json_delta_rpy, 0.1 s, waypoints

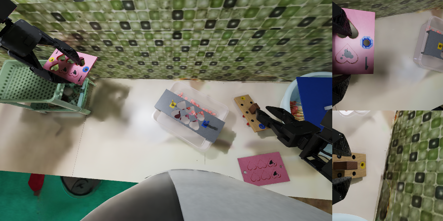R 297 -302 105, 74 19 -65, 26 -97 1, 36. L 360 394 244, -15 -38 -91, -96 28 4, 68. Camera 144 44 607, 26 8 -96, 6 -100 -6

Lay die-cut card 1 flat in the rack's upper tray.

{"right": {"position": {"x": -0.2, "y": -0.1, "z": -0.2}, "rotation": {"roll": 0.0, "pitch": -0.4, "yaw": 0.0}}, "left": {"position": {"x": -21.4, "y": 166.9, "z": -10.0}, "rotation": {"roll": 1.1, "pitch": -2.8, "yaw": 16.1}, "grip": 0.29}}
